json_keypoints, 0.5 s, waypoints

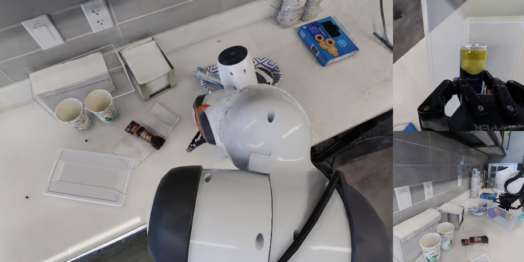R 488 -241 65, -12 -28 -95, 32 90 -31, 43. Camera 159 14 863, 39 -8 -92, -20 -98 0
{"arm": {"points": [502.6, -207.3, 179.4, 478.3, -269.2, 74.7, 498.4, -213.0, 55.6]}}

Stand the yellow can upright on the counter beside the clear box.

{"arm": {"points": [503.6, -206.8, 170.5, 479.7, -269.9, 66.4, 500.8, -214.3, 46.7]}}
